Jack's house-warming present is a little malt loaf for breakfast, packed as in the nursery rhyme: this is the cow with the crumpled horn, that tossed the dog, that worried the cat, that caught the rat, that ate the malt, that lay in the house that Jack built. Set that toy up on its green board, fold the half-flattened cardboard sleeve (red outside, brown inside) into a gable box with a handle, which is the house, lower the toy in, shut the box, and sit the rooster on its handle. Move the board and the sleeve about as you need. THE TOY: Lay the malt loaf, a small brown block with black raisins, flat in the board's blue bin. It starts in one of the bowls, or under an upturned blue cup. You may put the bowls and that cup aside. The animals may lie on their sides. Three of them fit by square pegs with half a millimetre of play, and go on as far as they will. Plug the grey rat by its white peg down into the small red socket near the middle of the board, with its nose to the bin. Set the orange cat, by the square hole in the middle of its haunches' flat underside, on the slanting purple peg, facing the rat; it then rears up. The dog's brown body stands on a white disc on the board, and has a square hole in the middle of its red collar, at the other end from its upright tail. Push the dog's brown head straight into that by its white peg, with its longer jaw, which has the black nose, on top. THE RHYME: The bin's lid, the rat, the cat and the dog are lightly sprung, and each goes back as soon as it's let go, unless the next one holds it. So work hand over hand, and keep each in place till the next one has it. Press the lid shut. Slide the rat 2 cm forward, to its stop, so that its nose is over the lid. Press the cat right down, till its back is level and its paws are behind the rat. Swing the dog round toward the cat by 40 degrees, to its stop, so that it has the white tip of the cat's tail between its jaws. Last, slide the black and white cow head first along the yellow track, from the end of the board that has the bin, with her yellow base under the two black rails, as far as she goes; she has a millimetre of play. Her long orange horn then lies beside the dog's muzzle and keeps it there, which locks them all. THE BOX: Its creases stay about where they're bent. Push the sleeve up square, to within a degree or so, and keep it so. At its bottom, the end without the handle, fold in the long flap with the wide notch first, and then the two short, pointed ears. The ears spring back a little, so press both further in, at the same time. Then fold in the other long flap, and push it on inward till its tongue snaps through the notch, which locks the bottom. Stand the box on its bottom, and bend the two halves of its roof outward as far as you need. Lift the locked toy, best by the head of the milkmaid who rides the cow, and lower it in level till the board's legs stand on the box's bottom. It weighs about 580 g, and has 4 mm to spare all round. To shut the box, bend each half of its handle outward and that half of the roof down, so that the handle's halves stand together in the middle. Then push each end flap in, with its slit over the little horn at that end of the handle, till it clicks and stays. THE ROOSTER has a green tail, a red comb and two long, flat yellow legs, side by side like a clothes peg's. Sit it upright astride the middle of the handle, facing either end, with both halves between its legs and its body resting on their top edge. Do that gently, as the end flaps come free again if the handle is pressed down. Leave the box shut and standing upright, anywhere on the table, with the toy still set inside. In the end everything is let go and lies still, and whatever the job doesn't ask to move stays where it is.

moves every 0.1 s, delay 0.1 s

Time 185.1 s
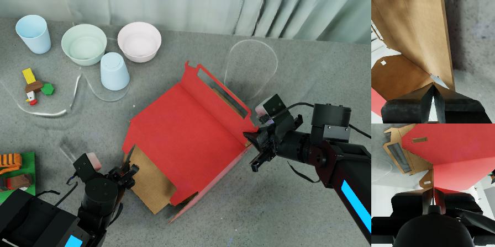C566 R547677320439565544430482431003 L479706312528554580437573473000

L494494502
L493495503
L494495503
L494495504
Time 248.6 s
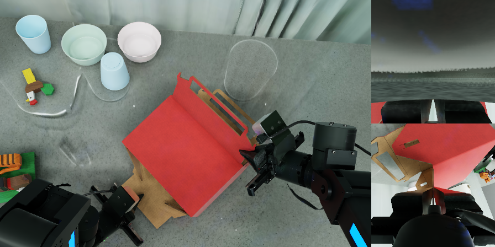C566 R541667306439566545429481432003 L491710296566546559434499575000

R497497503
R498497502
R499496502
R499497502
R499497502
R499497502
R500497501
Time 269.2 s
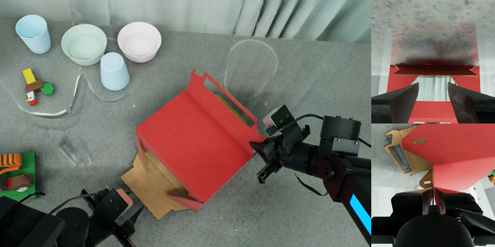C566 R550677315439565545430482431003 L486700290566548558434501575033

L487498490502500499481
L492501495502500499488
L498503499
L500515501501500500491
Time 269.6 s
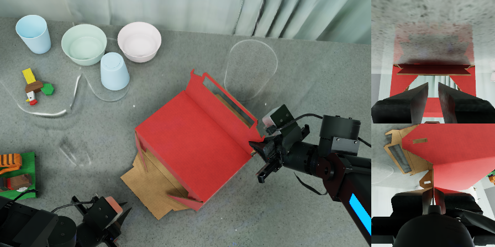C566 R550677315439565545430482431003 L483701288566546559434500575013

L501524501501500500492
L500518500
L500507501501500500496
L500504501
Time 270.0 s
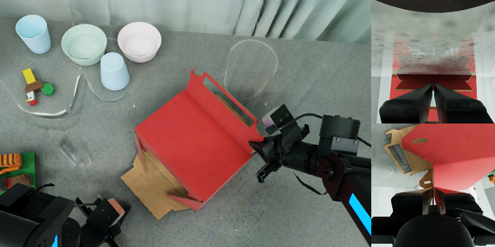C566 R549677315439565545430482431003 L484707288567546559434500575001

L501505501
L503502503
L507501507
L509502509
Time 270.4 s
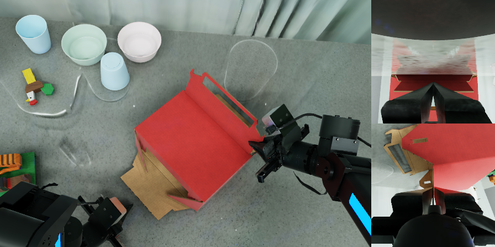C566 R549677315439565545430482431003 L486708290567545558435499576000

L509502509
L504503505
L502502504
L503502505
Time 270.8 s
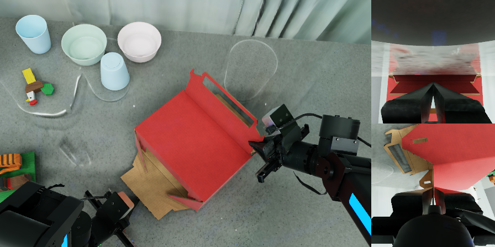C566 R549677315439565545430482431003 L488708292567546558435499576000

L504502505
L504502505
L504501505
L504501505
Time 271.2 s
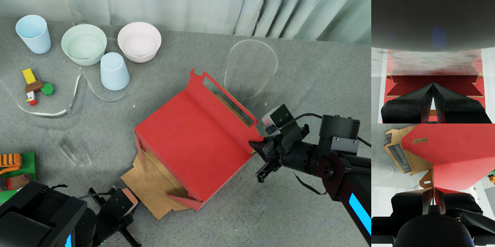C566 R549677315439565545429482432003 L491708294567546558435500576000

L502501503
L499501502
hold
hold
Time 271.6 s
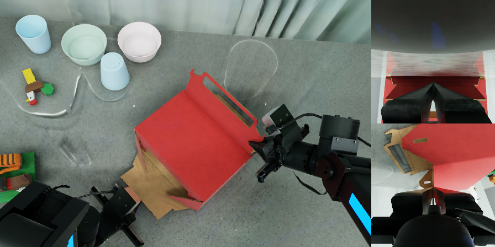C566 R549677315439565545429482432003 L491709294567547558435500576000

hold
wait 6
L502491501
R499500501 L503482502
L507479505
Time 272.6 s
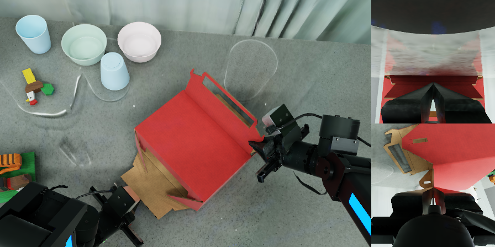C566 R549677315439565546429482432003 L491705295566547559434500575000

L510481507
L513486510
L515487512
R497500497 L517487514
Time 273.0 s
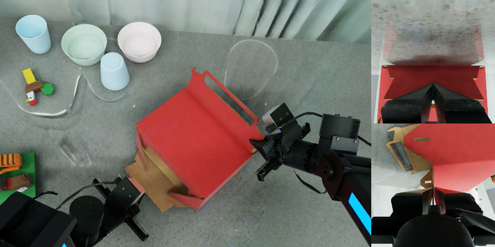C566 R550677316441565547428484432003 L494701299565548558433500574000

R497499497 L518486515
R496499497 L520487517503501498500
R497499497 L520490518503501497500
R498499498 L520493518507500493500
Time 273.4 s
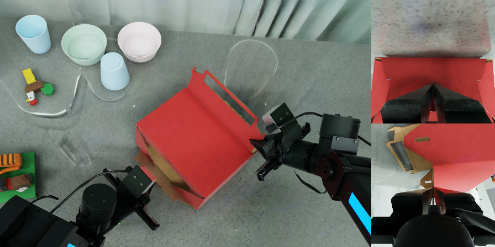C566 R550677316440565547429483432003 L499698303566548558433501575000

R498499498 L520496517510500490500
L518496516510500490500
L517494516509500492500
L512494511506501495500
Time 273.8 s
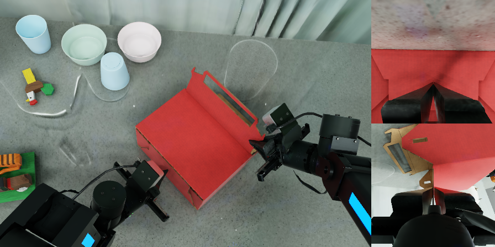C566 R551677316441565547428483433003 L505699309569536562433501574000

R496500498 L512495509505501496500
R494499497499498502499 L513496509504501496500
R494499496499498502499 L513497509504501496500
R493500495499497503499 L510497505503501498500
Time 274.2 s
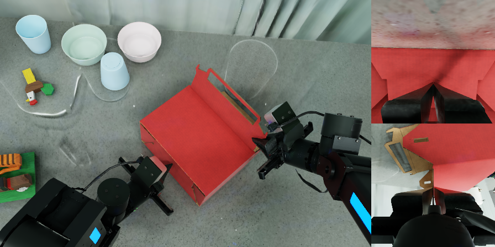C566 R552677317443566548427485433003 L507699312570532563433500574000

R492500495499497504499 L510498504503501498500
R492500495499497504499 L510498505503501498500
R492499495499497504499 L511498506504501497500
R492499494499497504499 L510498506503501497500
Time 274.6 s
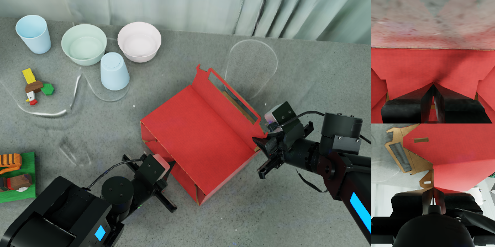C566 R552677317443566549427486433003 L509699314571530564433500574000

R492499494499497504499 L509497505503501497500
R492499495499497503499 L507497503503501498500
R492499495499497503499 L506496501
R492500495499497503499 L505496501
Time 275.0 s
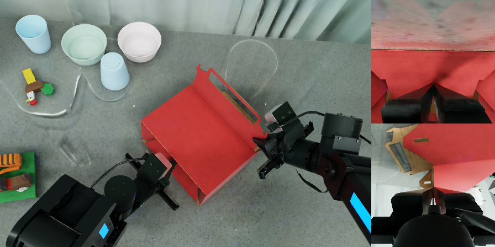C566 R552677317443566549427486433003 L511700315571527565433500574000

R492499495499497503499 L505496501
R492499495499497503499 L505496501
R492500495498497503499 L505496501
R492500495499497503499 L505497501
R492499495499497503499 L505497501
R492499495499497503499 L488498487501501499500
R492500495499497503499 L471500473500500500500
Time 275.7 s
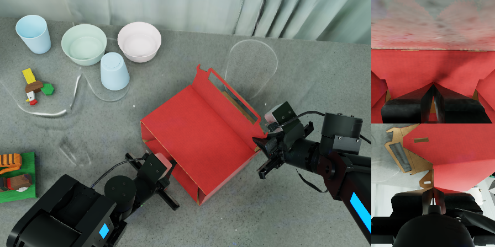C566 R551677317442566548427485433003 L510699314571527565433500574000

R495499497499498502499 L459499472498499501500
R502500502 L456495480499497501500
R506500504501502498499 L467491497500496502518
R508500506502503497499 L479491508500496502518
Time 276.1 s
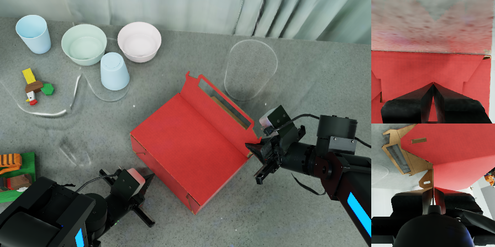C566 R547677314437564543432479430003 L493699305568530567429502571003

R507500506502503497499 L487494513498497503533
R507500506502503497499 L487498511497497503522
R506500505502502497499 L475496520494493505516
R505500504 L462493528492490507506
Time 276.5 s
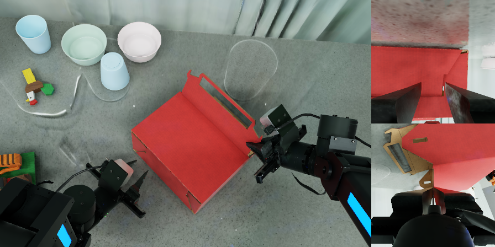C566 R548677315438565544430481431003 L487696311563535570425502566038

R503500502 L449491532490487508500
L443494529488485508500
L440494523487485508500
L438493519487486508500
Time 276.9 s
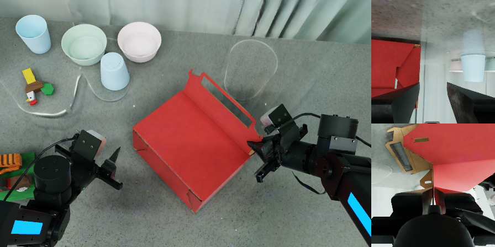C566 R549677315439565545430481431003 L469691322547546575415502552040

L437491511486486507500
L436489506486486506500
L436486498486486506500
L437485492486487505500
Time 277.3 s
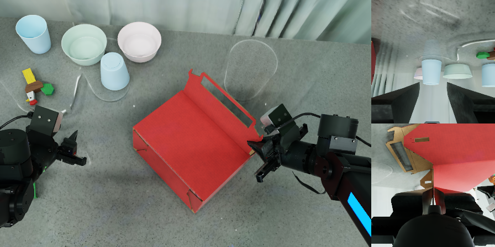C566 R549677315439565545430482431003 L441685327525562574405502531040

L439483484485487504500
L440482480485487503500
L443481472485487503500
L446480466485487502500
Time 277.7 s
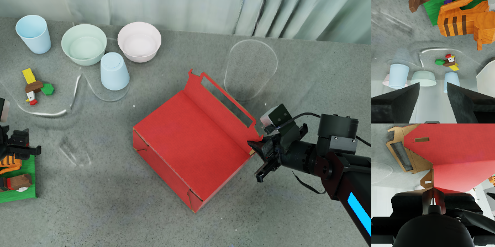C566 R549677315439565545430482431003 L420678322511573567401502514040

L452480459485488501500
L455479455485488500500
L461480449485488499500
L466481445486488499500
